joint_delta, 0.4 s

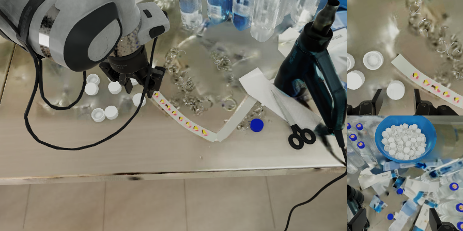R joints -6 -62 -5 -159 0 124 -9, 354 -440 388, 47 -1 -88, 0 -100 1, 89. L joints -25 11 -6 -142 2 152 -13, 405 136 43, -1 0 -100, -34 -94 0, 48. Camera -17 8 700, 47 7 -88, -3 -99 -10

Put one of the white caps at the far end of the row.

L503501500499505503529501
